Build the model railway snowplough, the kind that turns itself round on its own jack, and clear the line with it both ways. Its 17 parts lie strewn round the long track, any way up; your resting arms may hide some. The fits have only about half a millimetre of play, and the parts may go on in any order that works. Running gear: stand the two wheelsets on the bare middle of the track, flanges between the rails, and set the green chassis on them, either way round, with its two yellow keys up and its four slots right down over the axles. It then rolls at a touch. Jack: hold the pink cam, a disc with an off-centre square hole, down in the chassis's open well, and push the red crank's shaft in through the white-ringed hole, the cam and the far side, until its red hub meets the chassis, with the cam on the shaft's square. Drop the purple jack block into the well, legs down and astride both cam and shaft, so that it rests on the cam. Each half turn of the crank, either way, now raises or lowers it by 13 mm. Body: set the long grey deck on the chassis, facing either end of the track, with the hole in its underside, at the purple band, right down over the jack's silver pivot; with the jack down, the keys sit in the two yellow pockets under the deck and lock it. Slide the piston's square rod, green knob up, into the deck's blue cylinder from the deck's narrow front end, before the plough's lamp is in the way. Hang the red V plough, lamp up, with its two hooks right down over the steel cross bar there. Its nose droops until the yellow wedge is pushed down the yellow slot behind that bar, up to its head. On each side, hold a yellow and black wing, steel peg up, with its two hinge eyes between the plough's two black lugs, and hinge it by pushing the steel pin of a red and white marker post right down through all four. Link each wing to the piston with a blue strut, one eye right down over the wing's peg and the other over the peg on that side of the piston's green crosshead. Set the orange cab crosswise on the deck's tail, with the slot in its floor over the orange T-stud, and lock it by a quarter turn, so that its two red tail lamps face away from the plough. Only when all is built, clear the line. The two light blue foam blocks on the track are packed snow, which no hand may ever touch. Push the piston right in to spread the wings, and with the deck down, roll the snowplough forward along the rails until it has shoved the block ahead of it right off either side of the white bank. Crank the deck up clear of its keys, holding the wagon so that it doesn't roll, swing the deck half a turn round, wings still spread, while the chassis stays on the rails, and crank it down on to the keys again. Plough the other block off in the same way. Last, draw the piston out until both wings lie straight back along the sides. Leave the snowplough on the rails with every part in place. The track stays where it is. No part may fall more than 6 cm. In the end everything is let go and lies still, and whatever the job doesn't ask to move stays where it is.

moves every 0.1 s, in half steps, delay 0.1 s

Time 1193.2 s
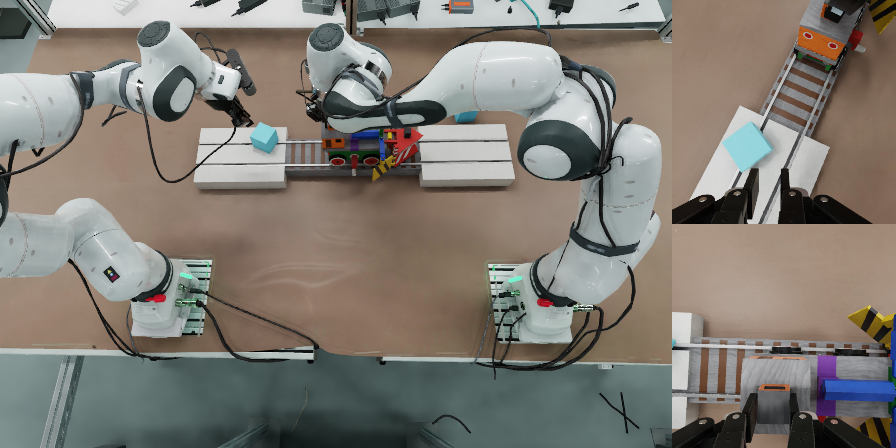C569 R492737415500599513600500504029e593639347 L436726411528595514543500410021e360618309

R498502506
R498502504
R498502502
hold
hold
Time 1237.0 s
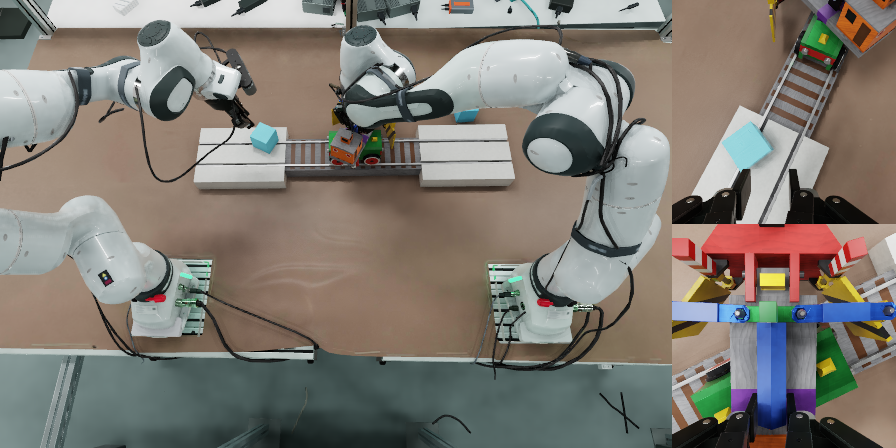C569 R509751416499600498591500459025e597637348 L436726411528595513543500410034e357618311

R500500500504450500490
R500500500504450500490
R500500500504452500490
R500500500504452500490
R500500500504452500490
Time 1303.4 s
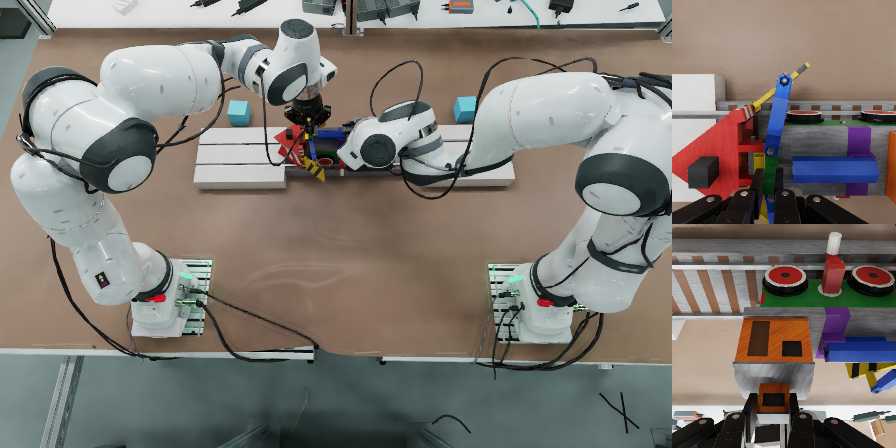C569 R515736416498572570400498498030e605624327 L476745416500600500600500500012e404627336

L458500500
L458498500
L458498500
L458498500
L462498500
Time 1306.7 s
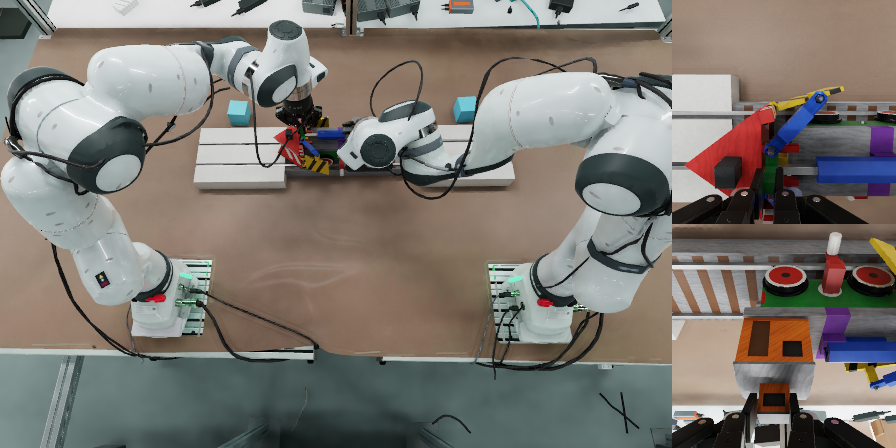C569 R515736416498572570400498498030e605624327 L471745416499600500600501500012e401625335

L482496500
L484496500
L486496500
L492496500
L502496500
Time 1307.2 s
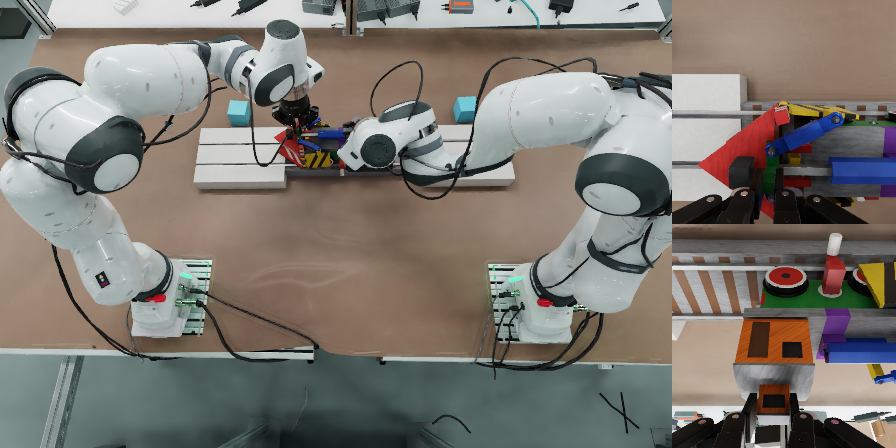C569 R516736416498572570400499498030e605624327 L468745416498600499600502500012e400624334

L508496500
L508496500
L508496500
L508496500
L508496500
L506496500
L506496500
L506496502
L508496502
L506496500500500502490
L506498500
L504498502
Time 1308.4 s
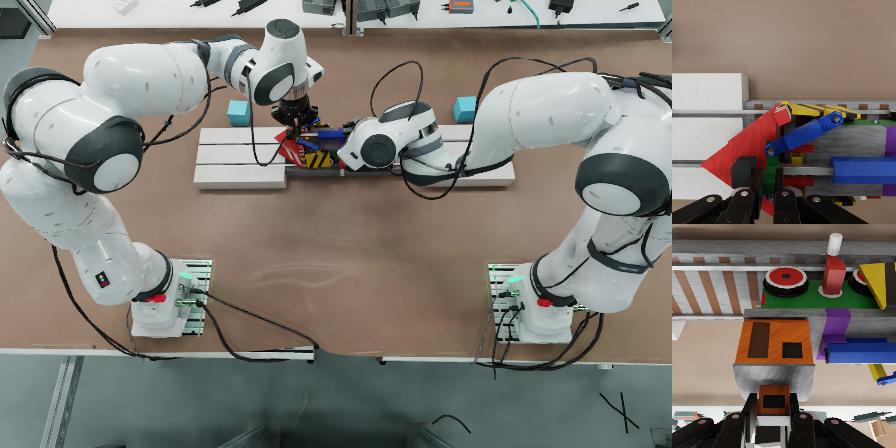C569 R516736416498572570400499498030e605624327 L467745416497600499600503500012e400624334

L502500502500498502490
hold
hold
hold
hold
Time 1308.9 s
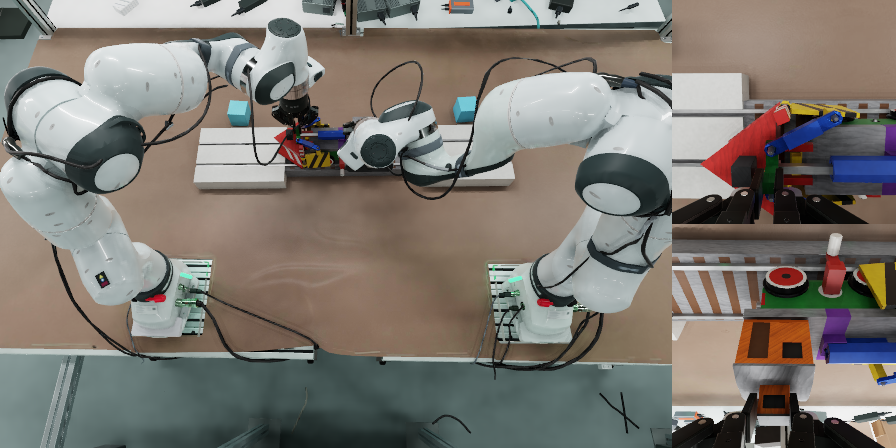C569 R516736416498572570400499498030e605624327 L467744415497600499600503500012e400625335

hold
hold
hold
hold
hold
hold
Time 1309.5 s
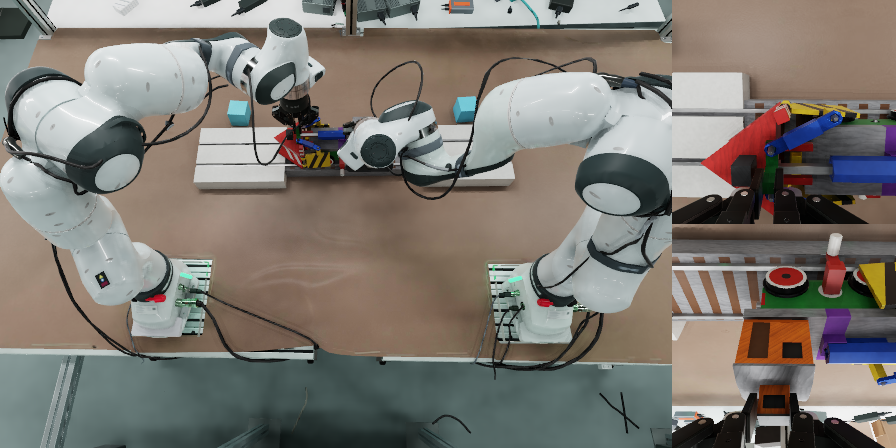C569 R516736416498572570400499498030e605624327 L468744415496600499600504500012e400625335

hold
L500502502500500500514
hold
hold
L500502502500500500494
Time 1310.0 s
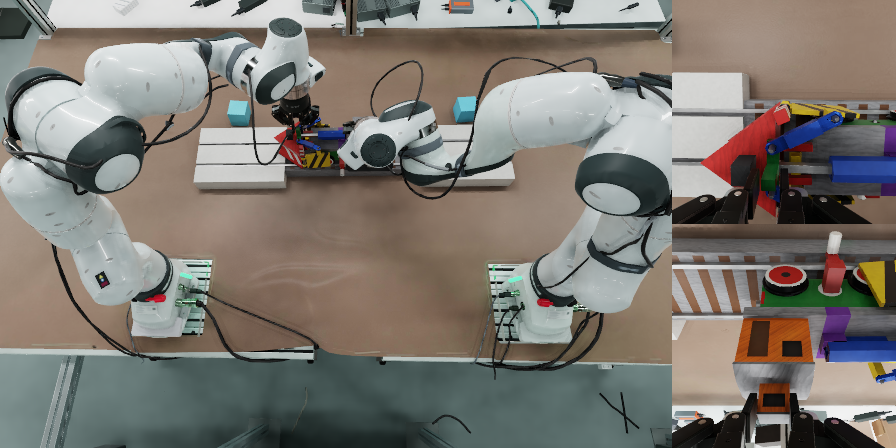C569 R516736417498572570400499498030e605624327 L468744416496600499600504501023e400625335

L498504500500500502488
L498506500500500502488
L500506500
L500504500
L500504502
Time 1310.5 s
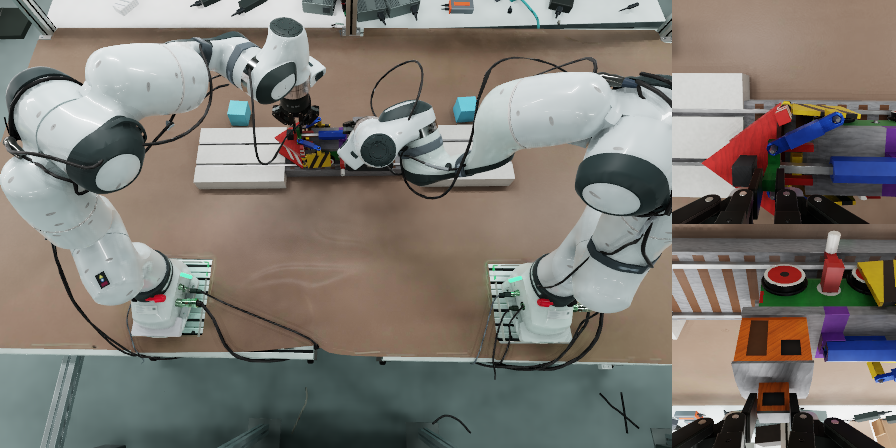C569 R516736417498572570400499498030e605624327 L468744416496600499600504501014e400625335

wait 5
L502498500500500498500
L504500498
L504500498498500496500
L506500498
L506500498
L506500498
L506500498
L506500498
L506500498
L506500498
L504500498
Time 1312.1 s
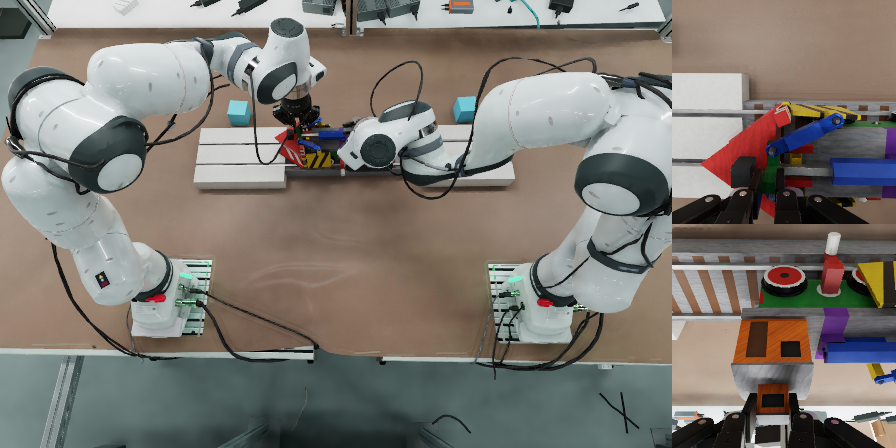C569 R516736416498572570400499498030e605624327 L468745416496600499600504501014e401625335

hold
hold
hold
hold
hold
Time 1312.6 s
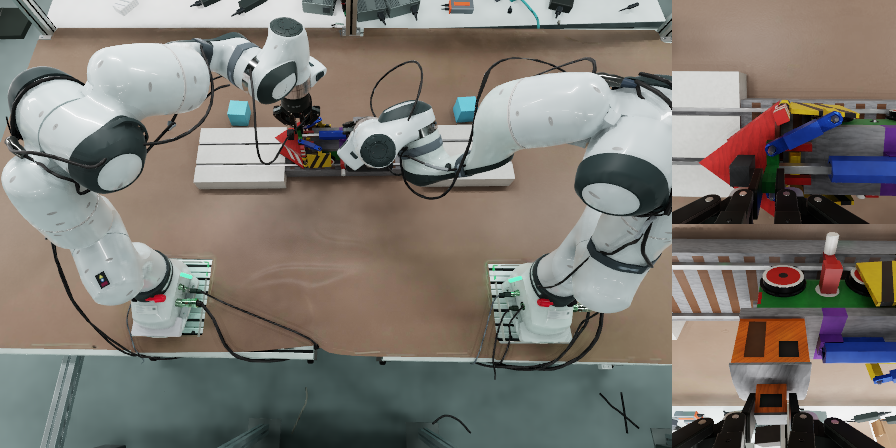C569 R515736416498572570400499498030e605624327 L469745415497600498600503501014e401625335

R500498500500500500512 L500502502500500498512
R500498500500500500512 L500502502500500498512
R500498500500500500511 L500502500500500500512
hold
hold
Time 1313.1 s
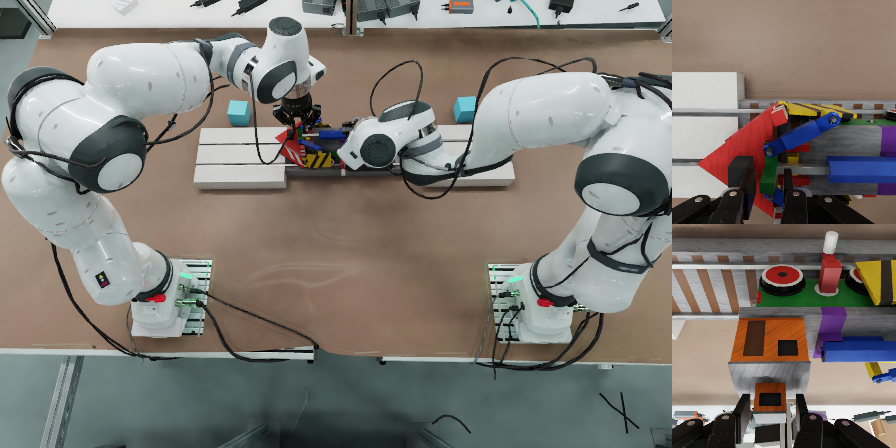C569 R515736417498572570400499498042e605624327 L469745416498600498600502501026e401625335

hold
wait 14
R502488488 L498482500
R502476476 L498466500
R504462464 L500450500
R506452456 L500436500
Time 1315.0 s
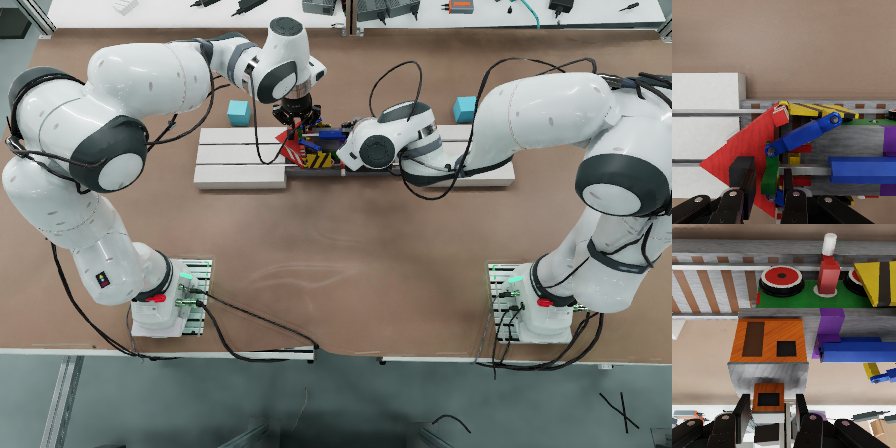C569 R515735416498571570400499498042e605624326 L469744416497600498600503500026e401625335

R512446448498504506500 L498428498500502498500
R519446444494508510500 L494426498502504496500
R532452450486524530500 L478426496504518490500
R544456456478540548500 L464428494506532486500
R554470475467560568500 L440442489510554480500
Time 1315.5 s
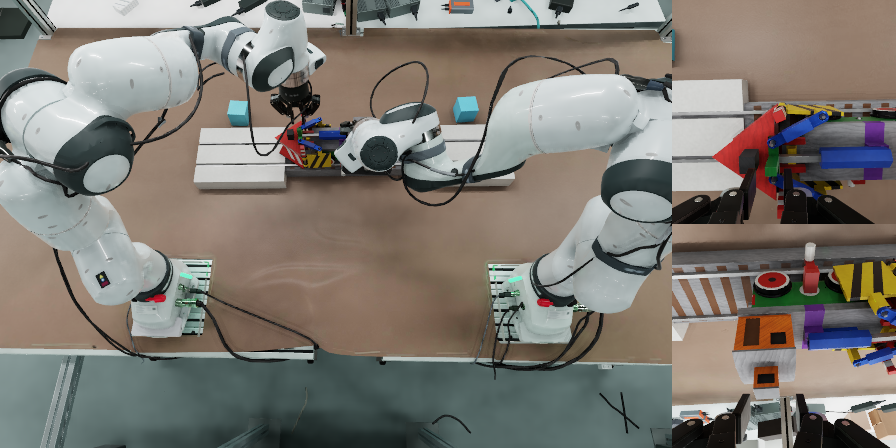C569 R514727409497572569400491504042e612621323 L469734417499600500600501496026e396623332

R560482489459572584500 L422454483514570474500
R564494505453582590500 L410468479522580470500
R564498511449588590500 L402478473526584470500
R562500511445592585500 L406484469528582470500
R556496509445594583500 L412486467530580472500
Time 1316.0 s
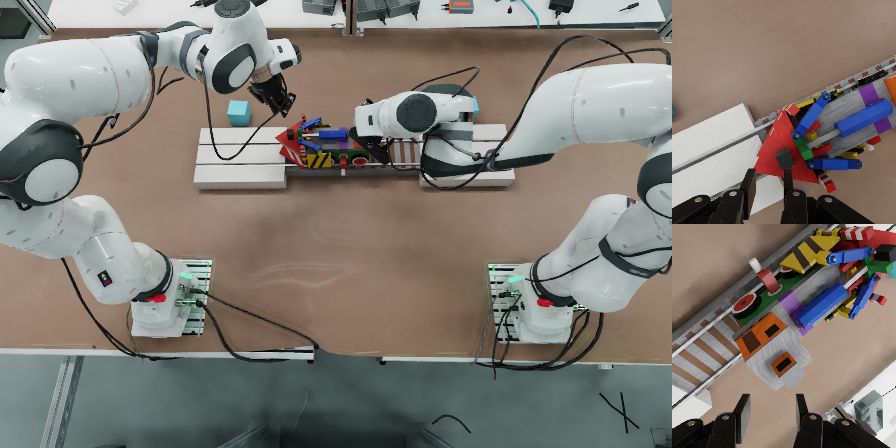C569 R524725410487584552428456554042e623618322 L456727418513599508588492453026e381618325

R552494506443596577500 L424486467528572474500
R550494508441598573500 L436486469528566476500
R548492506443592563500 L448486472526556478500
R544490508445586555500 L460486474524550480500
R536488504450578548500 L470486476520542482500
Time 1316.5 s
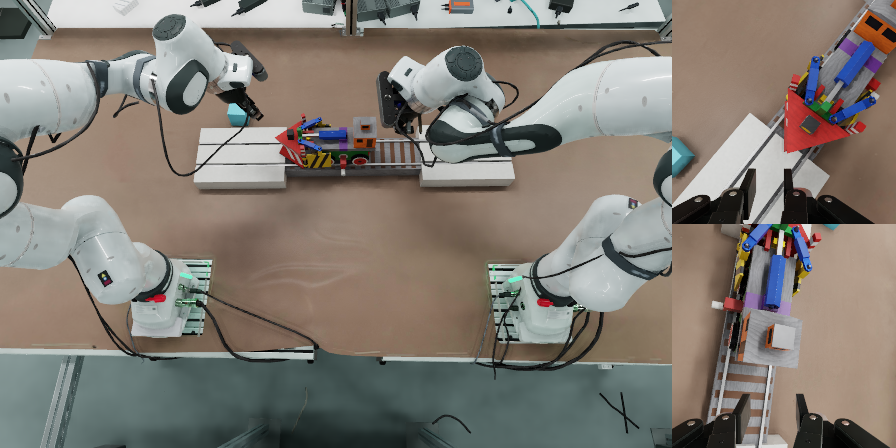C569 R533726413474591531493466594042e629617321 L441726417528595516559496420026e363617316

R530488502452572542500 L478486478518536484500
R524490498458560534500 L490486480514526488500
R520490496464550528500 L500488482508516490500
R512488494476534518500 L508490484504510492500
R504486492486520512500 L512490488504506492500
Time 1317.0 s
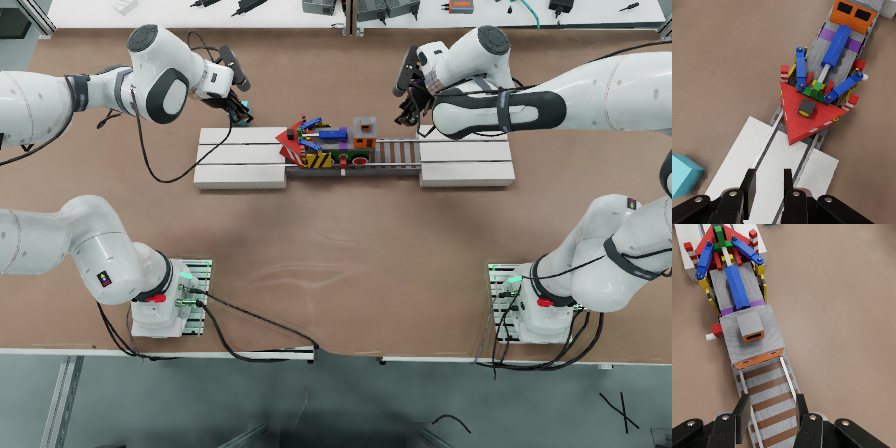C569 R539726416464591519535494594042e632617322 L436726415535592518545501411026e354619312

R498484492492512510500 L510492492502504492500
R496484492494508508500 L508492492502504492500
R498486494494506508500 L506494492502504494500
R498486494496506506500 L504494492502502494500
R500486496496504506500 L502494494
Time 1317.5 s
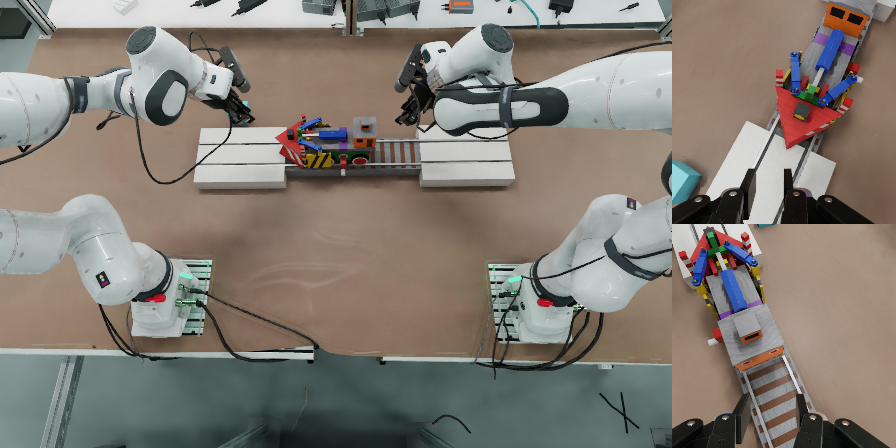C569 R539726415463591518540498592042e633617322 L437725414537591518543501410026e353619312

R500490496 L500496496
R500496496
R502500498
R502504498 L498502504
R502506500 L498502504
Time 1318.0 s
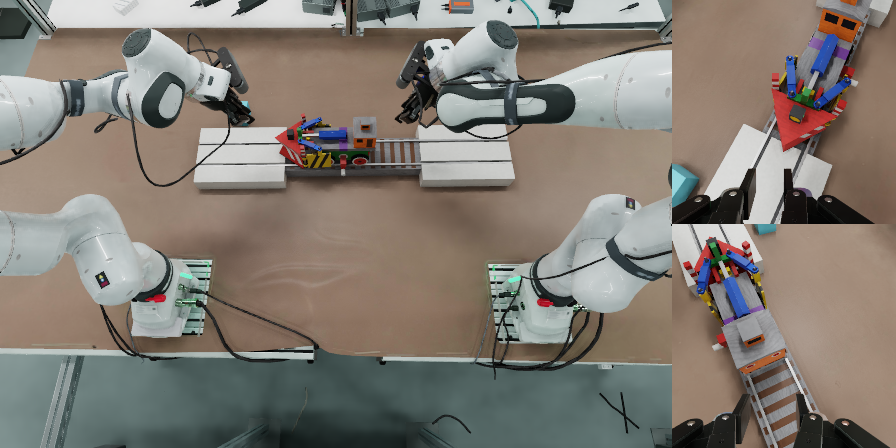C569 R539724415461591517541501591042e634617321 L437724413539590519543500410026e350620311

R500504500 L498502504
L498502504
L498502504
L498502504
L500502504
L500502504
L500502504
L500502504
L500502504
L498502504
L498502504
L498502504
L498502504
L500502504
L500502504
L500502504
hold
